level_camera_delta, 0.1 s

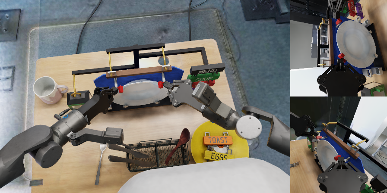R 63 664 296, -80 18 58, 53 -26 81, 0. L -91 666 278, 59 35 73, -2 91 -42, 0. Camera 912, 0 93 36, 100 0 0

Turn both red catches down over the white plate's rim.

R485499499501500500500 L517499501501501499500
